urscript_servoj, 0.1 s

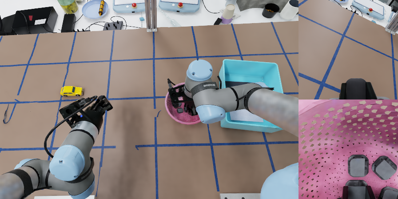R joints 100 -70 118 -139 -92 -91, 478 -157 27, 0 0 -100, 98 18 0, 24. L joints -97 -95 -151 32 94 -31, 456 201 190, 83 -3 -55, 22 -90 38, 25. Camera 167 -10 806, 42 4 -91, -2 -100 -5
servoj([1.7486, -1.2141, 2.0533, -2.4270, -1.5983, -1.5846]) # right
rq_move(184) # right
servoj([-1.6969, -1.6634, -2.6376, 0.5601, 1.6358, -0.5327]) # left
rq_move(182) # left

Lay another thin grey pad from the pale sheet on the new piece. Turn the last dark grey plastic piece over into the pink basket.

servoj([1.7500, -1.2232, 2.0489, -2.4140, -1.5984, -1.5832]) # right
rq_move(146) # right
servoj([-1.7395, -1.7982, -2.6637, 0.8230, 1.6199, -0.4542]) # left
rq_move(255) # left
